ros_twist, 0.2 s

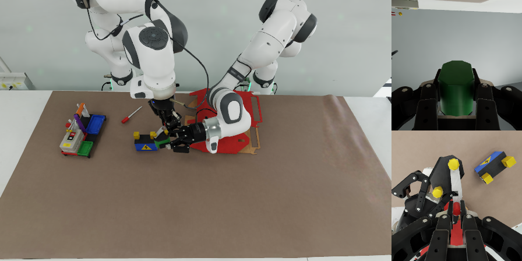R 542 -119 243, -4 3 -100, -65 -76 1, 13. L 583 -139 189, 28 -96 -1, 96 28 -1, 37. Camera 1059 -56 891, -60 5 -80, 3 100 4

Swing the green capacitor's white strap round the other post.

right_twist: {linear: {x: 0.033, y: 0.024, z: -0.002}, angular: {x: 0.00, y: 0.01, z: -0.72}}
right_gripper: {position: 0.000}
left_twist: {linear: {x: -0.003, y: -0.003, z: 0.001}, angular: {x: -0.01, y: 0.01, z: 0.00}}
left_gripper: {position: 0.000}
